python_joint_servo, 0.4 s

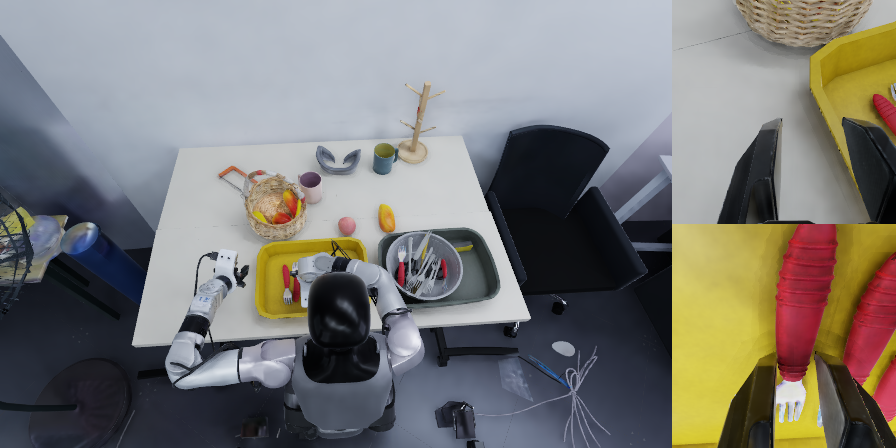R joints -97 -2 91 43 -17 -22 60, 289 89 17, 17 8 -98, -4 100 7, 18. L joints 24 92 23 -12 -85 21 -10, 306 276 122, 79 -23 -57, -28 -96 1, 32. Camera -191 19 1071, 55 -2 -83, -4 -100 0
right.servo_j([-1.695, -0.034, 1.589, 0.745, -0.294, -0.384, 1.054])
right.gripper.move(0.018)
left.servo_j([0.412, 1.598, 0.398, -0.203, -1.475, 0.364, -0.170])
left.gripper.move(0.032)

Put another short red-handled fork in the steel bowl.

right.servo_j([-1.759, -0.431, 1.506, 0.191, -0.217, -0.189, 1.219])
right.gripper.move(0.000)
left.gripper.move(0.033)
